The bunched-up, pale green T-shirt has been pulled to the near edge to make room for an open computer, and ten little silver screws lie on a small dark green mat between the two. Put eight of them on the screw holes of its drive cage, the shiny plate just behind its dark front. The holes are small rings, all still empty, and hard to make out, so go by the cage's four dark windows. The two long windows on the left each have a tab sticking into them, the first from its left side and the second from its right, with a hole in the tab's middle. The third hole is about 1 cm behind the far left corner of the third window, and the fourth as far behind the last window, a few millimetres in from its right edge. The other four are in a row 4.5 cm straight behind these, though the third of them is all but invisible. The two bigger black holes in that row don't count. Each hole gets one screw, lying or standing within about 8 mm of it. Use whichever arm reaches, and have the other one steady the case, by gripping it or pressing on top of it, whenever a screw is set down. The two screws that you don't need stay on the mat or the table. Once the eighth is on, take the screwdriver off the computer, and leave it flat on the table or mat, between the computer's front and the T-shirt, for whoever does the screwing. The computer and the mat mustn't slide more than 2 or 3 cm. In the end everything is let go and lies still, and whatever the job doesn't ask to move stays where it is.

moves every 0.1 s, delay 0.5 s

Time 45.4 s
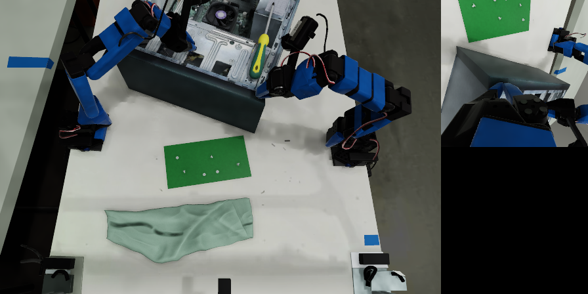C570 R523626326436576512577563511000 L492632365547582532534516407005

R501509502499501496500
R501508502499501496500
R501509502499501495500
R501509502499501495500 L500497500
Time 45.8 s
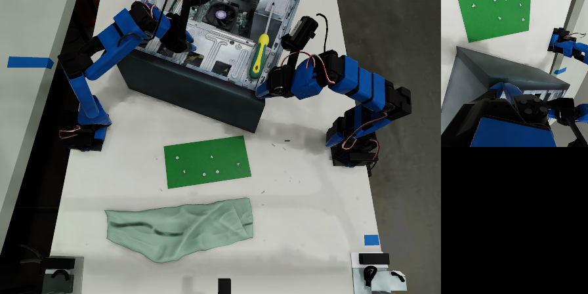C570 R523626326436576512577563511000 L492632365548582532534517408016

R501509502499501496500 L500494500
R501508502499501496500 L502487489501504498500
R501508502499501495500 L504482479502508497500
R501509502499501496500 L507482470502511497500
R501508503499501496500 L509484465502514497500
R501509502499501495500 L507488469501513497500
